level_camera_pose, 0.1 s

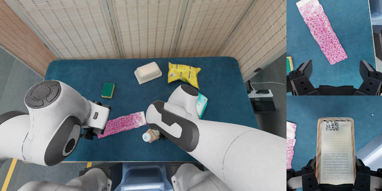R 38 740 90, -34 87 -35, 59 -9 -80, 49. L -206 577 110, 1 100 0, -21 1 -98, 74. Camera 864, -3 93 38, 100 3 0
R510685272466587465559491420049 L448644278501600500479501402074

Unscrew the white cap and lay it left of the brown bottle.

R501685267445567450565496424009 L458648270500600500471500404068
